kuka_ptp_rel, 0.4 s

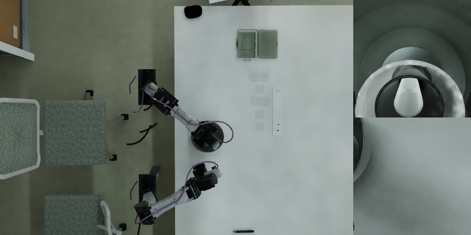R joints 25 87 77 -57 0 0, 321 -158 202, 35 17 -92, 43 -90 0, 89. L joints -41 112 80 -39 0 -1, 335 24 83, 26 -21 -94, -64 -77 -1, 84. Camera 173 176 1987, -1 -2 -100, 100 0 -1

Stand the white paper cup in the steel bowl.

R: GRIP(89.6)
L: PTP_REL {A1 0.00, A2 -1.63, A3 3.14, A4 -4.91, A5 0.00, A6 0.00}
L: GRIP(85.2)
